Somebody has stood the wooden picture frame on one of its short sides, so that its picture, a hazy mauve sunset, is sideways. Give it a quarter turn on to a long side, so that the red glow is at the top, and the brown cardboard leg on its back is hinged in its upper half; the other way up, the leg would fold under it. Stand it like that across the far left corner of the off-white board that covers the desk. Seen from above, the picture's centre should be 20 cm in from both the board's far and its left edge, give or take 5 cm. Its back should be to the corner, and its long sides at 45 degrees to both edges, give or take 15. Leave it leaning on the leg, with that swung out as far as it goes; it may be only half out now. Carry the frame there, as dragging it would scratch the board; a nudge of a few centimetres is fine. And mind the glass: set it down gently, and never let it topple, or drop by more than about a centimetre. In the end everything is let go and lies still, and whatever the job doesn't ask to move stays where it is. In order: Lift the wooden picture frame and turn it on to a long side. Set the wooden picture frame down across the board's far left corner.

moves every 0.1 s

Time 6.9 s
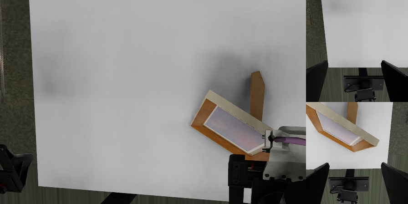C605 R517642210498588547600502501087 L393641208500588547600500499087

R497504506502494504494
R494508511505487508494
R491510516507482511489
R486509517508478513493
R484507517510475514489
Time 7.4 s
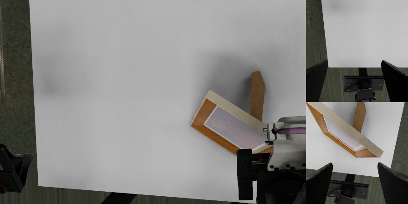C605 R516646214483586549598511514074 L393641208500588547600500499087

R483508519510474515493
R483507519510474515489
R482506520511474515493
R482506519512474515495
R483505519513474515500
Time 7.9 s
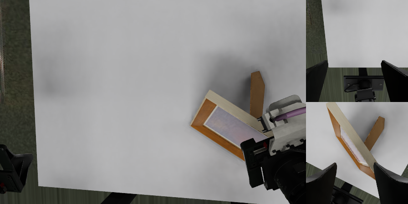C605 R512652220455577546587527541062 L393641208500588547600500499087

R486501514511481512500
R487500513511482511500
R488498512511484511500
R489500513510484511500
R492497509508488508500
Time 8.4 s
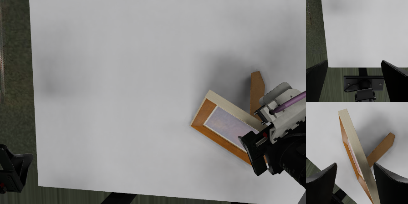C605 R509655224439568541575534557061 L393641208500588547600500499087

R493494509509490507500
R494491510510490506500
R494492511510490507500
R494493512510489507500
R495491511510490507500
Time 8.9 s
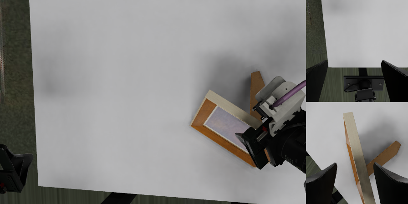C605 R507658226429561534565538566061 L393641208500588547600500499087

R496489510510493505500
R498487509510496504500
R498486507508497503500
R498487506507498503500
R499488506506499502500
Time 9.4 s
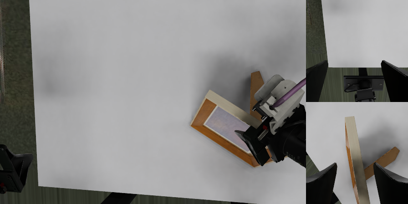C605 R507658228426558534561537570061 L393641208500588547600500499087

R499489505505499502500
R499491503504499502500
R499494503503499501500
R500498502
hold
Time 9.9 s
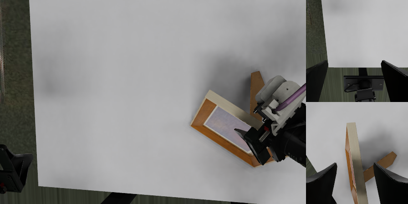C605 R506655229425555536560534572061 L393641208500588547600500499087

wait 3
R495512500498498500500
R489523500496496500500
R483531500493493501500
R480534500492492501500
R482529500493493500500
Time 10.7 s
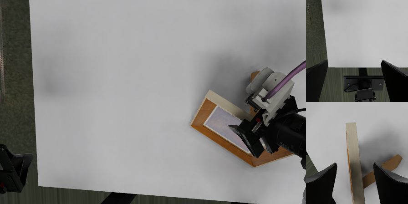C605 R503661230422555530556538573061 L393641208500588547600500499087

R484523499494493499500
R486519499495494499500
R487518499495494498500
R489515498495495498500
R490513498496495498500
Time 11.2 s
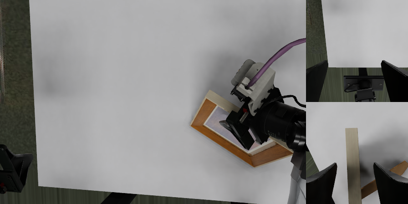C605 R498666231420555522550543575061 L393641208500588547600500499087

R491512499496495497500
R491510499497495497500
R492509500497495497500
R493508500498496497500
R496506500499497497500
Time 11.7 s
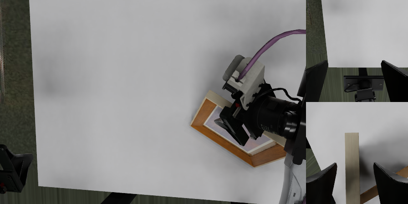C605 R495669231419556516547546576061 L393641208500588547600500499087

R497505499499498497500
R498504499500498497500
R498504499500498497500
R498504499499498497460
R498504499499499497460
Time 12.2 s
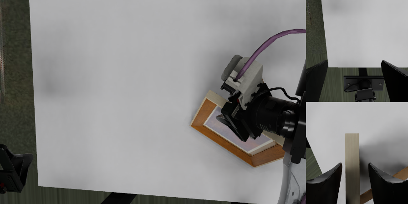C605 R495669231419556516546545576044 L393641208500588547600500499087

R499503499499499498460
R500503499499500498478
R501502499499500499484
R501502499499500499484
R500502499499500499484
R501502499
R501502499
R501502499
R501502499
R501502499
R501502499
R500502499
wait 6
R500493499
R500485499
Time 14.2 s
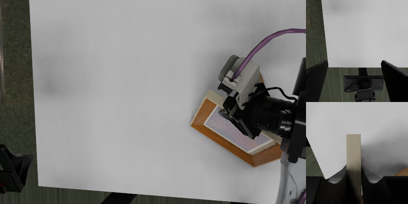C605 R495669230420558514546545576017 L393641208500588547600500499087

R503475501501504499490
R504466505502508501490
R505458507504513504490
R505452506505517506490
R504453503505519507490
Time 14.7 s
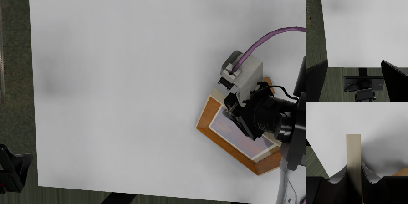C605 R497667231425564516554546571017 L393641208500588547600500499087

R505452501507520507490
R501459496505515508490
R496469493502509509490
R495476494502505509490
R495477496504503508490
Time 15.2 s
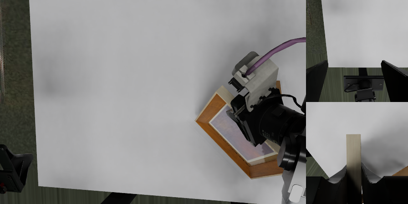C605 R499661232429565528565543562017 L393641208500588547600500499087

R495476497505502508490
R495475497506502508490
R495476498506501508490
R493480499505500507490
R492487500503499506490
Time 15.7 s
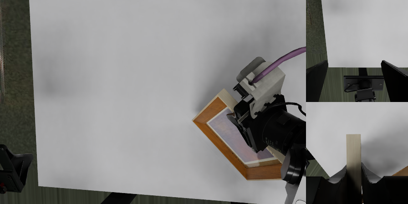C605 R499657231428562532565544562017 L393641208500588547600500499087

R494492501502499505490
R496495501502499503490
R498496501
R500498501
hold
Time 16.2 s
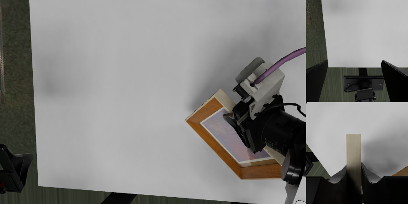C605 R498656231425558532563546563017 L393641208500588547600500499087

hold
hold
R497499502500506504490 L504501502503497496500
R493499504499513508490 L507502503505493491500
R488500499495517513490 L511500504508490487500
R484503493488520518490 L514495502511488484500
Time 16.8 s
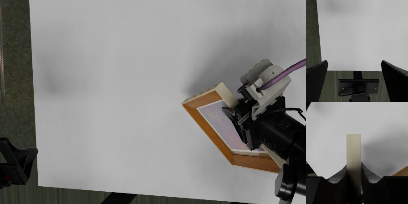C605 R497654234428552546568543559017 L394644210503587550600494505087

R483505493486521521490 L515492501512488483500
R483507494486521522490 L516493500512488483500
R483507494485521522490 L516494501511488482500
R483507495484521522490 L516495501510487482500
R482508496484521522490 L515494501510487482500
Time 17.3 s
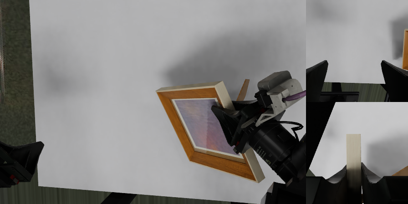C605 R493653234431537562569560541017 L398645212509577563595475518087

R483511498485522521490 L515494501510487482500
R486513500485523521490 L515494501510488482493
R488513502485524521490 L514494501510488482493
R490513504485525521490 L514495501510488481491
R491513506486526520490 L514495501509487481495
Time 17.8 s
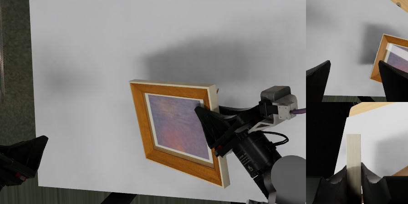C605 R486653233439527575561577521017 L402646214512566574585455527077

R493513508487527519490 L514495501509488481493
R495512509488528519490 L514494502509488482495
R497512511489528519490 L515495501509488482492
R499511511490529519490 L516495501509488482495
R500510512491530519490 L514496501509488482493
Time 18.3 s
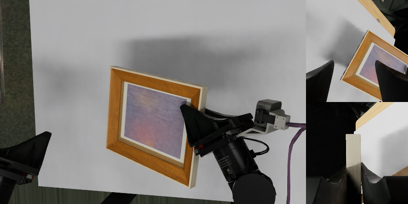C605 R480655233453524585547588500017 L407646216512553584569435531066

R501509512492531518490 L512496502508487483495
R503507513493531518490 L511497502508487483495
R505506513494532518490 L510496503508486483500
R507505513495532518490 L508496503508486483500
R507504512496533518490 L507496503509485483500
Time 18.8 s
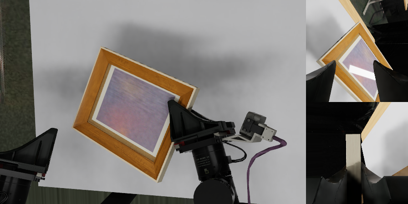C605 R473658234472526592528594482017 L412647219509541591550419531061

R508502512497533518490 L506497503509485483500
R509502511498534518490 L506497503508485483500
R510503511498533517490 L504497503508485483500
R512505512498531516490 L503497503508485485500
R514505512498527513490 L500496502507487487500
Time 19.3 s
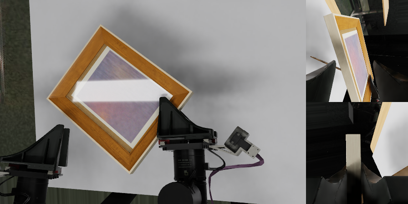C605 R470659235492528596506596472017 L417649220502530595530409528061

R515501511500522509490 L500495503507487488500
R513494510502518506490 L500495503507487488500
R511491509503514505490 L501496502507488487500
R509490509504512504490 L498495501506489490500
R508489509504510503490 L495494500504492494500
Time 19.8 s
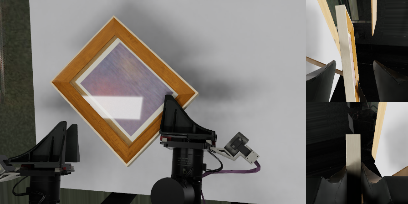C605 R471661235501531595499595469017 L419649222495524597516404524061

R507489509504509502490 L495493499503495497500
R506489507504508502490 L496492499503497498500
R506489505504507501490 L498492499503498498500
R505493503503505501490 L498493498503498499500
R504498502501503500490 L499494498
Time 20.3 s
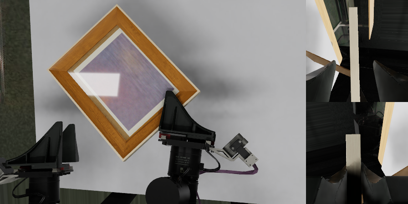C605 R472658237507527596494596473017 L418648222492522597513403523061

R502501501 L500497499
hold
hold
hold
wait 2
L508505509499501499500
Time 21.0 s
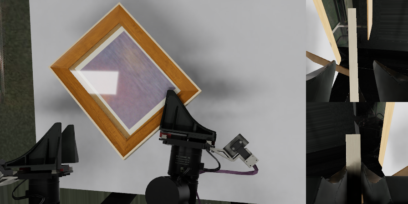C605 R473658237508527596494596473017 L418647222491520598512403521061

L515509518498501498500
L519514526497501498500
L517515527496501498500
L512508521
L509497518
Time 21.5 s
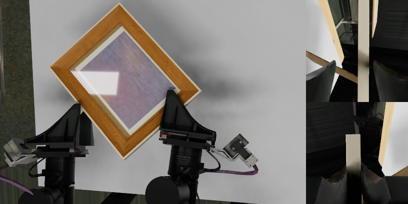C605 R473658237508527596494596473017 L424655230494525597512404526061

L508492518
L508491518
L506489515
L505488514
L504488513503499499500
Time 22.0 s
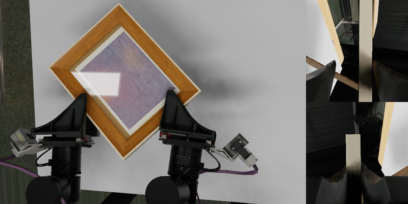C605 R473658237508527596494596473017 L427657234494526596511404526061

L505488513
L505488513
L505488514
L504487512
L503488509
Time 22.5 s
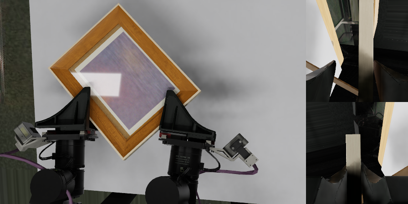C605 R473658237508527596495596473017 L428658238494526596511404526061

L502486507
L501486507
L501486506
L501486506502500499460
L501489505502500499460
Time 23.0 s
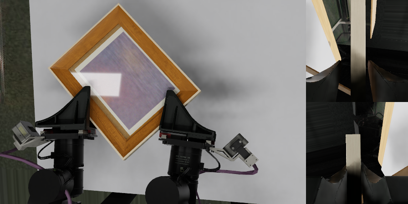C605 R473658237508527596495596473017 L429655239494524597511404524032

L500495503500500499460
L500501501499500500478
L500500500500500500484
L499500500500500500484
L500500500500500500484
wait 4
R500501499500500500540
R500501499500500500540
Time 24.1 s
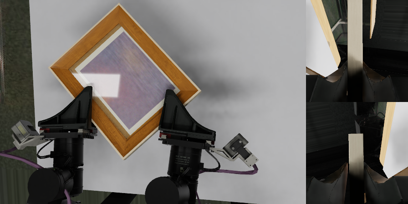C605 R472657238508526596492596474040 L429656239494525597511404526017

R501503499499500499540
R501509498498500497526 L499491500503500498490
R501508498498499497520 L499491500503500498490
R501508498498500497509 L500491499503500498490
R501508498498500497500 L501491499503500498490
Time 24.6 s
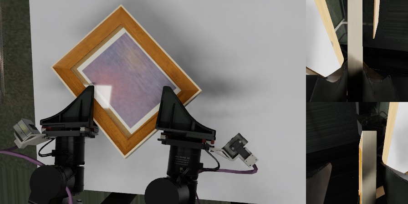C605 R472656238507525596492597475080 L429657239493526596512405527017

R502508498498500497500 L500492499502500498490
R502508498498500497500 L499493499
R501508498 L500493499
R501507498 L501493499
R501507498 L500494499
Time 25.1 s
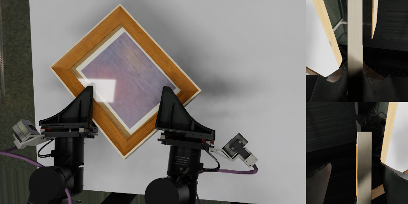C605 R472657238507526596494597475080 L429656239494525597511404526017

R501506499 L500496500
R500503486 L500497500
R498499473
R497494463 L496501507501505505490
R498489461502502502500 L491504513502511510490
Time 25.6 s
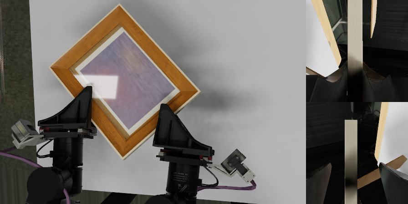C605 R471658230505528596497596472080 L428655239494525597511404525017

R501492473502503503500 L492505512502511511490
R512494487502504503500 L494514514500514515490
R520497495501504502500 L497520516498519517490
R523499496500503501500 L495520518499521519490
R523498496 L495518517499523521490
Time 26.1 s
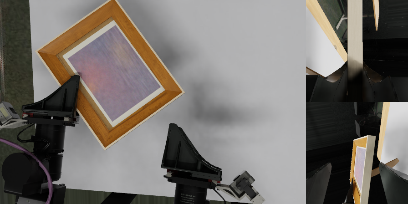C605 R476655222508526596495597475080 L421656245504521598527406520017

R518499497 L499516515500525521490
R515500497 L500515514501526521490
R512501497498497500500 L500517513500527520490
R511501497498497500500 L500519511500527520490
R510501498499497500500 L499520510499527519490
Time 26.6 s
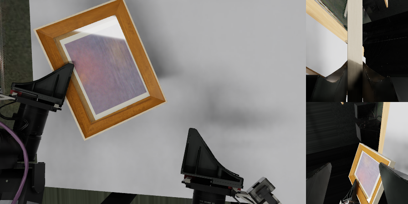C605 R485653220510526596494597475080 L416658252525524594553415508017

R509501498499497501500 L499522508499527519490
R507502498499497500500 L499522508500527519490
R506501498499496500500 L499522507500527519490
R505502499499497500500 L499522506501528518490
R505502499498497501500 L498521506501528518490
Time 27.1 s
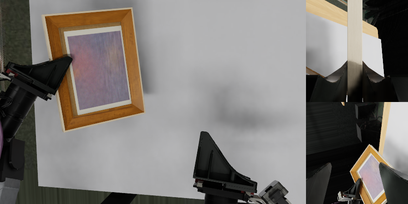C605 R490652219510525596494597475080 L414661256542533584568427495017

R504503499498497501500 L497521506502528517490
R504501499499497501500 L497521506503528517490
R502499500 L497522506503529516490
R502501500 L496523505503529516490
R501502500 L496523506504529515490
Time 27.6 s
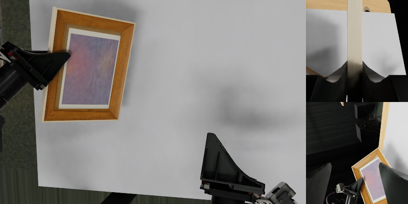C605 R492652219509526596493596474080 L411665259557548567577442475017

R501502500 L495523506505529515490
R501502500 L495523507506529514490
R501502500 L494523508506530513490
R501502500 L494524509506530513490
R500502501 L493526510507529512490
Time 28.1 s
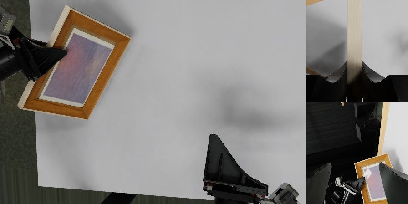C605 R493652218508526596494596474080 L408668261564560547576456452017

R500502501 L495528508507522508490
R500502501 L498530505506515503490
R500502501 L501527500502510500490
R499502501 L503528498499507498490
R499502501 L504531495496506497490
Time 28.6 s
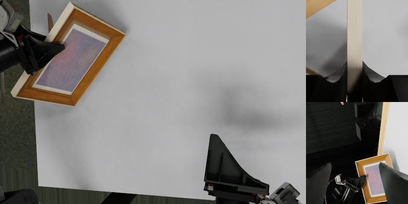C605 R494652218507526596493596474080 L406670264565562545573468439017

R499502501 L504534494495505496490
R500502501 L504534492494505496490
L504533492494505496490
L505531492495505496490
L504529493495504496490
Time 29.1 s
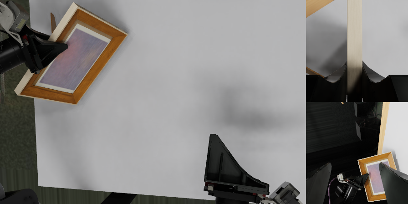C605 R493652218507526596493596474080 L406675264565562544572468439017

L505527491495504495490
L505523491495504496490
L505520491495504496490
L505518491495504496490
L505518491495504496490
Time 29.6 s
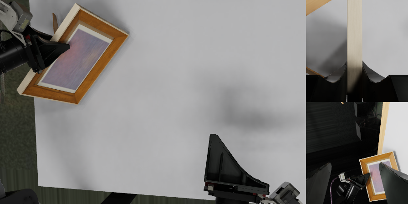C605 R493652218507526596493596474080 L406676264565562544572468439017

L505517491495504496490
L504514494496503496490
L502510497498502497490
L501509498498501498490
L500509499
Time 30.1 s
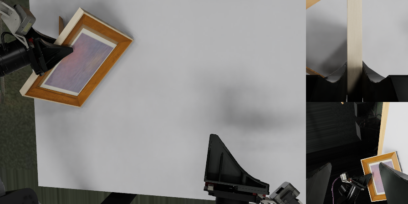C605 R493652218507526596493596474080 L407678263568561540569464437017

L500509499
L501509499
L501508499
L501508499
L500508499
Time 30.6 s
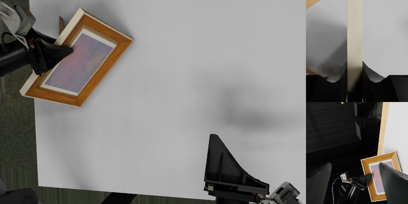C605 R493652218507526596493596474080 L407678262569560540568464436017

L500508499
L500507500
L500507500
L499507500
L499507500
L499507500
L499507500
L499507500
L499507500
L499507500
L499503500
L499500500
L498499500498499501520
L497498501498499501520
L496497502500499501516
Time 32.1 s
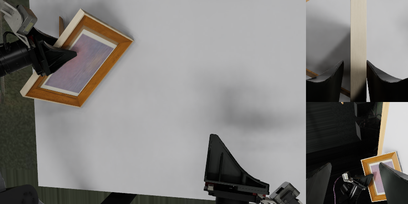C605 R493652218507527596493596474080 L407680262570560538568460438035

L496490503503499503500
L489483497503499503500
L481476492502500503500
L472462490507498501514
L463449495515497499514
